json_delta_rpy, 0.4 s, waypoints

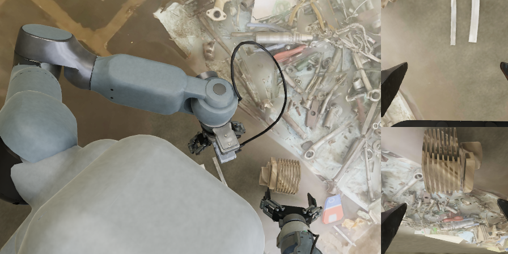R 255 -182 158, 53 30 -80, -49 87 0, 101. L 240 29 142, -11 -18 -98, -86 51 0, 100. Camera 78 -5 1373, 13 10 -99, 60 -80 0

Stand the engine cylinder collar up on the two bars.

{"right": {"position": {"x": -9.7, "y": -4.3, "z": -8.7}, "rotation": {"roll": -1.1, "pitch": 1.7, "yaw": 0.7}, "grip": 1.00}, "left": {"position": {"x": -0.6, "y": 0.0, "z": -0.2}, "rotation": {"roll": -0.1, "pitch": -0.2, "yaw": 0.2}, "grip": 1.00}}
